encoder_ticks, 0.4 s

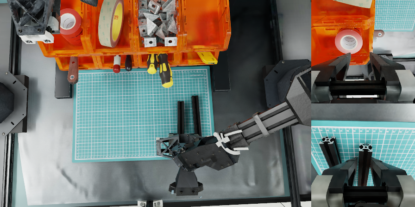R joints 26 24 14 -13 59 -56, -133 -102 29, 22 -1 -97, 1 100 -1, 19. L joints 17 -2 -16 0 110 17, 98 161 354, 0 1 -100, -100 0 0, 33. Camera -158 -29 810, 18 0 -98, -4 -100 -1
2345,2318,2206,1901,2718,1411,19,2244,2023,1861,2050,3297,2241,33

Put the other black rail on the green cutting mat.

2351,2312,2218,1899,2712,1412,0,2245,2019,1861,2050,3297,2241,32
